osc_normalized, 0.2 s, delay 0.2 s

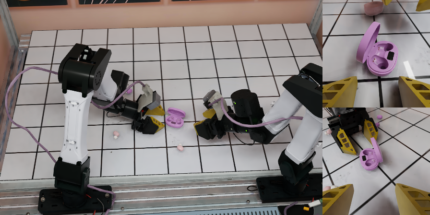R 231 -74 60, 53 71 -47, 79 -62 -5, 54. L 283 50 13, -8 -90 -42, -100 8 2, 47. Camera -672 116 1124, 67 -5 -74, -7 -100 0

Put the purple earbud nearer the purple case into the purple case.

[-0.004, -0.001, -0.007, -0.001, 0.010, 0.004, -0.15, 0.039, 0.017, 0.083, 0.075, -0.048, 0.041, 0.14]
